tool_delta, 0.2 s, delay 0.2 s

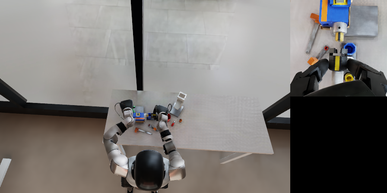R 78 1154 481, -42 91 -5, -4 4 100, 32, tips -12 62 129, -13 103 126, -47 42 59. L -85 1106 502, 19 98 2, -2 -2 100, 24, tips 6 68 124, 7 99 130, 45 42 56. Camera 1254, 1 88 48, 100 -1 0

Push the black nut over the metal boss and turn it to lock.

R506501502500499498486t500500500i500501500 L500500510500500501507t500500500i500499500m500500500
